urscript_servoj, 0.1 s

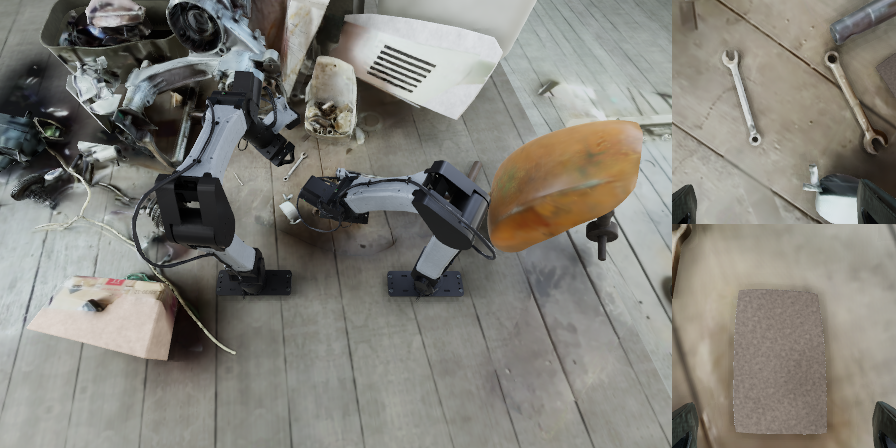R joints 60 93 50 -38 28 67, 212 -20 50, 48 -11 -87, -16 -99 3, 85. L joints -5 85 74 -61 16 38, 318 160 181, 28 -30 -91, -70 -71 2, 80. Camera -224 5 879, 42 1 -91, 1 -100 0
servoj([1.0408, 1.6151, 0.8689, -0.6627, 0.4877, 1.1609]) # right
rq_move(34) # right
servoj([-0.0821, 1.4792, 1.2991, -1.0702, 0.2765, 0.6552]) # left
rq_move(47) # left

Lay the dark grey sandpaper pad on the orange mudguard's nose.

servoj([1.0097, 1.6525, 0.8298, -0.5474, 0.4784, 1.1142]) # right
rq_move(37) # right
rq_move(46) # left
